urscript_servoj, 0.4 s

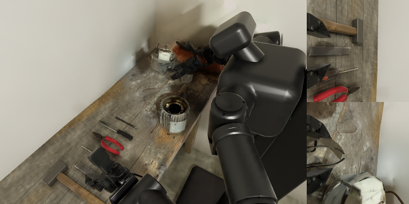R joints 17 -19 -21 -143 -11 68 39, 408 -269 43, 69 39 -61, 41 -91 -11, 65. L joints 91 59 65 -134 80 13 15, 361 452 67, 77 0 -64, 0 -100 0, 59. Camera -19 613 816, 38 -58 -72, -85 -53 -1
servoj([0.3053, -0.3348, -0.3683, -2.4878, -0.1848, 1.1807, 0.6824]) # right
rq_move(94) # right
servoj([1.5945, 1.0281, 1.1419, -2.3361, 1.4039, 0.2318, 0.2681]) # left
rq_move(109) # left

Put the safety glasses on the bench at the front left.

servoj([0.2881, -0.3405, -0.3799, -2.5128, -0.1921, 1.2153, 0.6869]) # right
rq_move(195) # right
rq_move(108) # left
